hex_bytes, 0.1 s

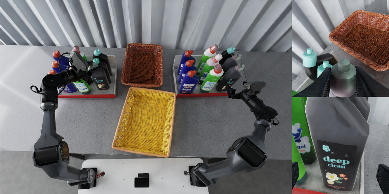R 494 770 444, -20 39 90, 98 3 21, 97. L -251 653 482, 49 44 75, 66 37 -66, 30. Camera 926, 1 90 44, 100 -1 0

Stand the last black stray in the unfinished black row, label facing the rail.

8008008008008008000507E38108108047FD7F8FFF
